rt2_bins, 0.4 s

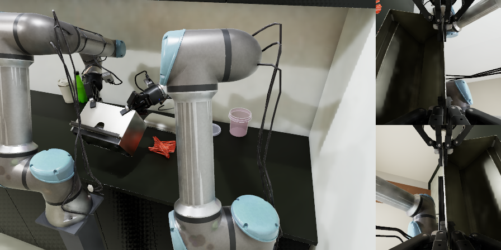R 313 237 243, -68 65 -35, 41 -6 -91, 6. L 328 390 242, -80 -49 -34, -41 5 91, 6. Camera -422 -276 744, 79 27 -54, 31 -95 -1

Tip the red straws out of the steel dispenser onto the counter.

0 129 143 129 125 101 127 255 129 143 129 125 100 128 255
